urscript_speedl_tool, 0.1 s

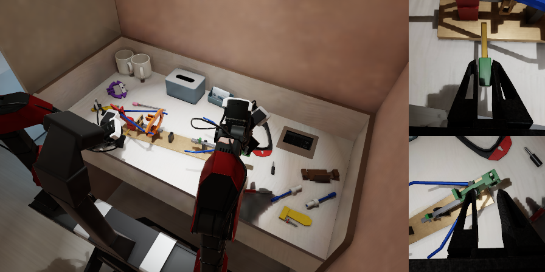R 130 653 583, 33 71 62, 66 29 -69, 19. L -308 796 711, 25 67 70, 94 -1 -33, 12. Camera 854, 0 74 67, 100 0 0

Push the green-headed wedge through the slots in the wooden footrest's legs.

speedl(in_tool([0.000, 0.000, 0.000, 0.00, 0.00, 0.00]), a=5) # right
rq_move(204) # right
speedl(in_tool([0.001, 0.036, 0.023, 0.00, 0.00, 0.00]), a=5) # left
rq_move(255) # left
